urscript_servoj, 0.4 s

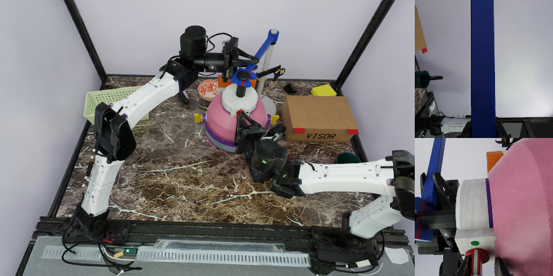R joints 76 89 53 37 58 95, 264 -50 288, 97 23 0, -3 10 -99, 22. L joints -38 130 128 0 53 -89, 404 -81 376, -1 -100 -1, 1 -1 100, 18. Camera -198 36 863, 56 2 -83, 4 -100 0
servoj([1.3198, 1.5602, 0.9337, 0.6418, 1.0191, 1.6531]) # right
rq_move(194) # right
servoj([-0.6577, 2.2613, 2.2395, 0.0046, 0.9165, -1.5571]) # left
rq_move(205) # left

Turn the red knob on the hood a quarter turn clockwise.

servoj([1.3804, 1.5130, 0.8986, 0.6537, 1.0941, 1.6317]) # right
rq_move(195) # right
rq_move(242) # left
